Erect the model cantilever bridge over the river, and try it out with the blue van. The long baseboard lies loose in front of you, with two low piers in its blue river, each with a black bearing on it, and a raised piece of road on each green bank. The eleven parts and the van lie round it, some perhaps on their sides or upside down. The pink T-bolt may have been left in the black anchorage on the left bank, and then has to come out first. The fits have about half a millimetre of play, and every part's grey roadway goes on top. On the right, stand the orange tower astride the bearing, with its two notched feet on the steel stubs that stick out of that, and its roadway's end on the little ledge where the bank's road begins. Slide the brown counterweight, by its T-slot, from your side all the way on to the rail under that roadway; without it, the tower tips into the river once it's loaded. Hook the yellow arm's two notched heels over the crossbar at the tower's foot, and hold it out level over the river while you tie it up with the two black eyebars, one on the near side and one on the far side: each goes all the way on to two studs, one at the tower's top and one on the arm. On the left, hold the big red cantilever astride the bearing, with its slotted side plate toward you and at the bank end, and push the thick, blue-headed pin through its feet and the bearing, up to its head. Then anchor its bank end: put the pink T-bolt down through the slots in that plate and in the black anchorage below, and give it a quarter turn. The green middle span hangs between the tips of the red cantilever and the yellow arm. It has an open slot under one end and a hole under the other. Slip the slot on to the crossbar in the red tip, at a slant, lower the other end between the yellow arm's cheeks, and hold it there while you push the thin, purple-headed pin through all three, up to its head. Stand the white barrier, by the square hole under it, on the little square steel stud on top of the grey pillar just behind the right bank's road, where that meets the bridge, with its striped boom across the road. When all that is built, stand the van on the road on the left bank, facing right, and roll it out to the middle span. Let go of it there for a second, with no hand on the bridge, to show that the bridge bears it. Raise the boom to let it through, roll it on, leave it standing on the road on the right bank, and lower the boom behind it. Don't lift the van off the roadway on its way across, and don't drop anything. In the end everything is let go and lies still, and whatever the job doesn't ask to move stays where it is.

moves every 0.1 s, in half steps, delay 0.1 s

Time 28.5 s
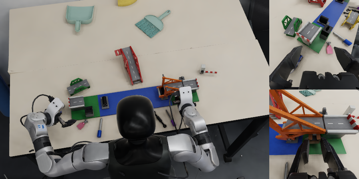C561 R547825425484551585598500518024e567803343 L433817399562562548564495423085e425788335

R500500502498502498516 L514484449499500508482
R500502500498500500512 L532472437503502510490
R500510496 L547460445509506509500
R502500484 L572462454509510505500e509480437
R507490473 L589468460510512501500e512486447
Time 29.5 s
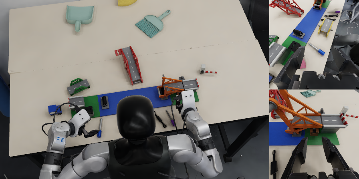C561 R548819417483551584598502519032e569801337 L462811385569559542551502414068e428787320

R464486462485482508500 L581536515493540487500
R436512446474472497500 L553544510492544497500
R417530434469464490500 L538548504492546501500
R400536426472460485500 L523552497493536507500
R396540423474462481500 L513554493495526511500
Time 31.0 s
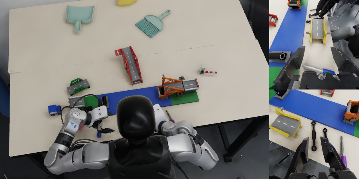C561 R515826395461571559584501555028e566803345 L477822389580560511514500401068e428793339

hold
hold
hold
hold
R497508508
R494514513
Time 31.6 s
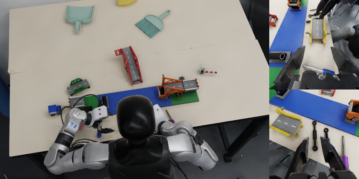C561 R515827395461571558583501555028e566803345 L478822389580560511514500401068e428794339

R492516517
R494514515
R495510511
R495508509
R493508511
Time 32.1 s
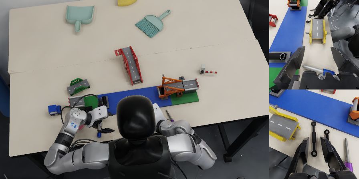C561 R514830397461571558584501555028e565804346 L478822389580560511514500401068e428794339

R491510511
R493506509e505494509
R495502505e507494505
hold
R496498498
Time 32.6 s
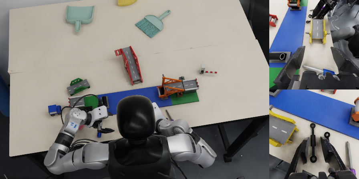C561 R513831399462571559584500554028e565804348 L478822389580560511514500401068e428794339

R496498498
R498498498500498502472
R498498498502500502472
R500498500502500500486
R500498500502500500490
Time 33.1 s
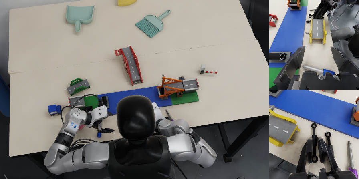C561 R513831399461571558584501555011e565804348 L478822389580560511514500401068e428794339

R500500502502500500490
R500498502502500500490
hold
hold
hold
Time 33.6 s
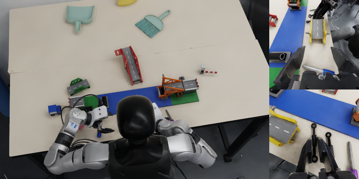C561 R513831399460570559584501555011e565804348 L478822389580560511514500401068e429794340

hold
R502486500 L514508504
R502472500 L530518505
R505448513505496505490 L538528506
R507432527513494512490 L536532504
R522410549524492515490 L528528503
R533392560532490518490 L520524502
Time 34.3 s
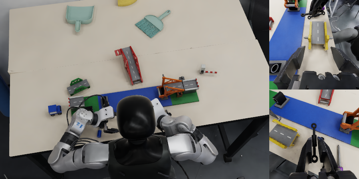C561 R514822402458566562583499556011e567801350 L484826390580559511513500401068e431797342

R547388566538490517490 L510516501
R553392565541492515490 L504508500
R567402564547494508490 L498504500
R577404565550496504490e532460464
R582410556559496495490e523468458 L500502500498498500470
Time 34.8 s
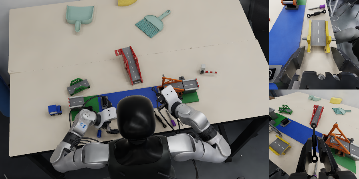C561 R524803413446544572578493562011e576793348 L486828391580559510513500401068e432798343

R581410548564496489490 L500502500498498500470
R569420532568494484490 L500502500498498500482
R558426523569494478490 L500502498498500500487
R541442509568492474490 L500502498498500500487
R530452500566492469490 L500502498500500500487
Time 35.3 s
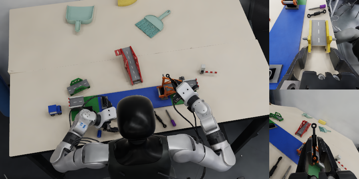C561 R538788420444514582572460556011e577791340 L486828391580559511513500401052e432798343

R517466492562492465490
R508474487561490463490
R494490481555488458490
R484500478554488454490
R475514477548488449490
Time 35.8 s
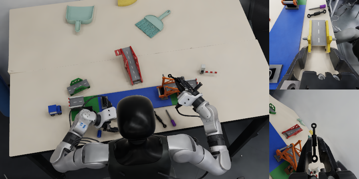C561 R539783418438493578552422535011e574795338 L486828391580559511513500401052e432798342

R470522478544486447490
R464536480539486444490
R462544481535486444490
R460554479531486441490
R462560479527488439490
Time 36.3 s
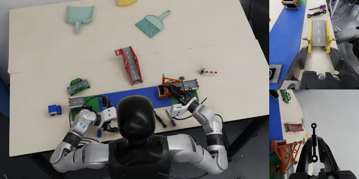C561 R531789413427499569512401511011e573797339 L486828391580559511513500401052e432798342

R469564476524488436490
R471566472520486436490
R483564472513488439490
R491560473510488445490
R501550478507492457490
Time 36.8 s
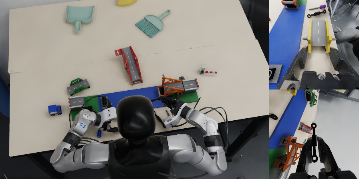C561 R525803407425524562466406495011e572798338 L486828391580559511513500401052e432798342

R504540482504494464490e499500492
R505522491502496480490
R504508496501500492490
R506500503
R504496504
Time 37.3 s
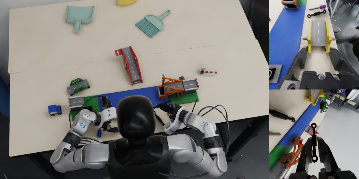C561 R524810403428537559449415491011e572797337 L486828391580559511513500401052e432798342

R504496504
R504496504
R504496502
R502496502
hold
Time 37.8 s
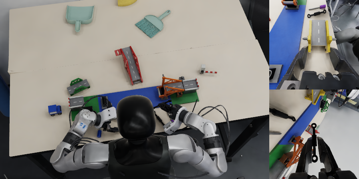C561 R525810404429537560448415491011e572797337 L486828391580559511513500401052e432798342

hold
hold
hold
hold
L500486500
L500472500
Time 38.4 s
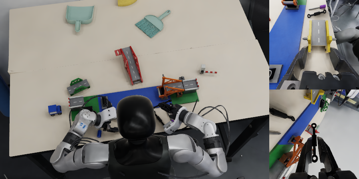C561 R525810404429537560449414491012e572797336 L486828391580559511514500401052e432798343

L502452516502498500490
L506434537506496499490
L515420560510494497490
L520416573510494499490
L529432580510494499490
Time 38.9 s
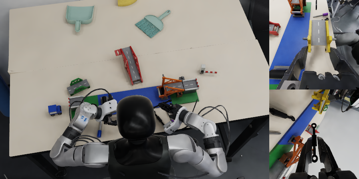C561 R525810404429537560449414491012e572797336 L488818397579560514516501401052e433796349

L533454580508494499490
L547486584508496501490
L556500593512498503490
L564510586511502507490
L566510576511502509490
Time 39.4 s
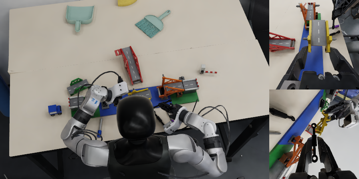C561 R525810404429537560449414491012e572797336 L499812414579558517517506402052e442794366

L556510559511502509490
L545510546511504507490
L523500529509502505490
L512490520508502503490
L503482512508500501490
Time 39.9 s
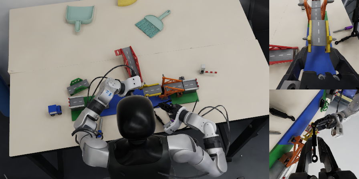C561 R525810404429537560449414491012e572797337 L509817422576563517515509401052e452793374

L505478511508502499490
L505478511508502497490
L505478511508502497490
L503482508506502499490
L501486506
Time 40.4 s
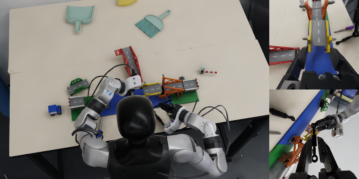C561 R525810404429537560449414491012e572797337 L509816423576562518514511402052e452792375

L500494502
L500498502
hold
hold
hold
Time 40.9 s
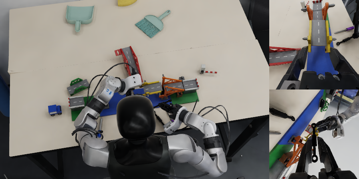C561 R525810404429537560449414491012e572797337 L509814424576562519514512402052e453792375

hold
L506506501
L512516503502498500490
L512520503
L506522501
L500518496
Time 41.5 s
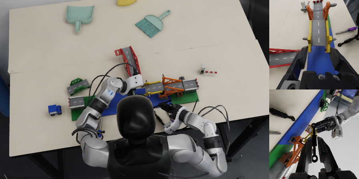C561 R525810404429537560449414491012e572797337 L511815424576561520515514402052e454792375

L501514492
L503510490
L503506490
L502510496490500499490
L500514498482500498490
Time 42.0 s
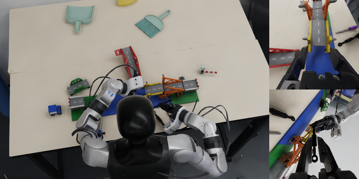C561 R525810404429537560449414491012e572797337 L511817424576562520515513402052e454793375

L500516502478500497490
L502514502480500498490
L502516500484500502490
L500520500487498509490
L502516498490496513490
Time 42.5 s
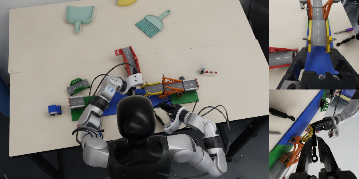C561 R525810404429537560449414491012e572797337 L511818424577563512513502401052e456790377

L504514498492496517490
L504510496494496519490
L504508496496498520490
L504508496496498514490
L504510496497500508490
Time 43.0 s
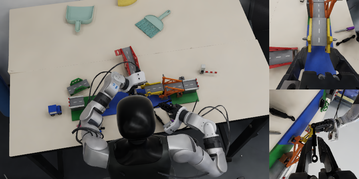C561 R525810404429537560449414491012e572797337 L511818425570571510515499401052e458787379

L502510496
L504508496
L504508496
L504508496
L502506496
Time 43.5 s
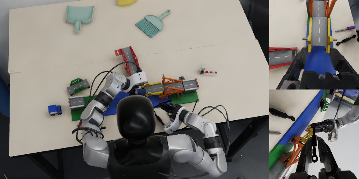C561 R525810404429537560449414491012e572797337 L512818425569572510515499401052e459787380

L500506498
L500506498
L500506498
L500506498
L500504498
L500504498
L500506498
L500504498
L500504498
L498492500
L496478502
L498478500
L498484502
L496494502
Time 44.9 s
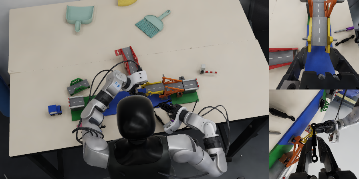C561 R525810404429537560449414491012e572797337 L512817425568573509514499401052e459786380

L496494502
L496494502
L496494502
L498496502
hold
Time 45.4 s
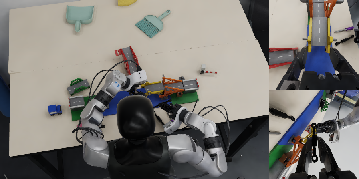C561 R525810404429537560449414491012e572797337 L511816425568573509515499401052e459786380

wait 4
L498500500510500499490
L498502500518498500490
L498504498524498503490
L500506498524498503490
L498504500516498504490
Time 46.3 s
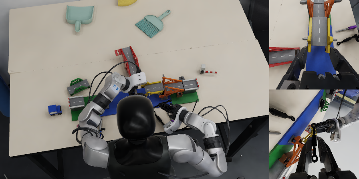C561 R525810404429537560449414491012e572797337 L511816424568571517516508402052e457788379

L500504500508500501490
hold
L500504498
L498506498
L498506498
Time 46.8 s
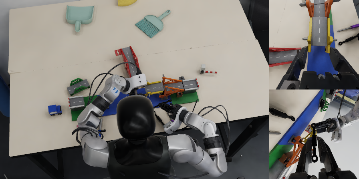C561 R525810404429537560449414491012e572797337 L511816424568570520516513402052e455789377

hold
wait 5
L498500500
L498506500
L500512500
L502510498
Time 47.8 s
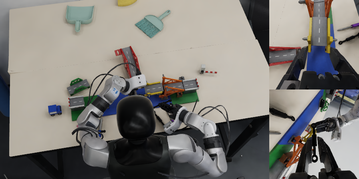C561 R525810404429537560449414491012e572797337 L511817424568571521516513402052e455790377

L502508496
L505504495
L505500495
L504504498492500499490
L504508500484500498490
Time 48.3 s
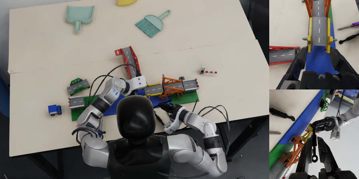C561 R525810404429537560449414491012e572797337 L511818424567571521516513402052e455791377

L502510502478500495490
L504508502480502496490
L502508502484500500490
L502508502489500505490
L502504500493500511490
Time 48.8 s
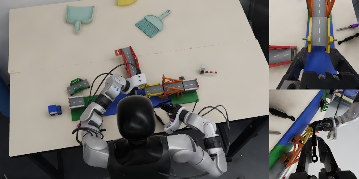C561 R525810404429537560449414491012e572797337 L511820424568572512516502401052e458789378

L502498500494500513490
L502494500496500516490
L502492500496500518490
L502496500497500512490
hold
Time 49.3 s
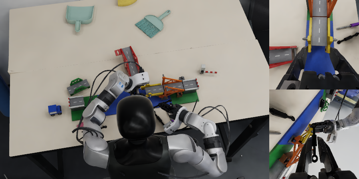C561 R525810404429537560449414491012e572797337 L512819424560579509516499401052e461785381

hold
hold
hold
L502502500
R497504522
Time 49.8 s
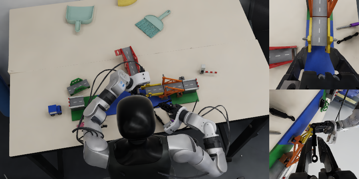C561 R525810404429537560449414491012e572798337 L512819424559580509516499401052e462784381

R493506543500500502490
R494512552
R497520546498504500490
R499516528
R501510512
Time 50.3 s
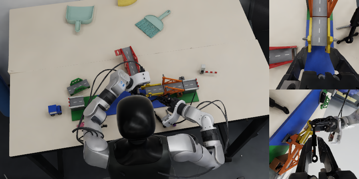C561 R523810412428535560450414491012e571799344 L512819424559580508516499401052e462784382

R500506502
hold
hold
hold
hold
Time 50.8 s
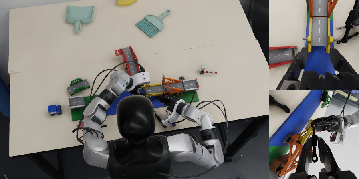C561 R523811413429535561450414491012e570799345 L512819424559580508516499401052e462784382

hold
R499498508
R498498516498502500490
R498500516
R499500512
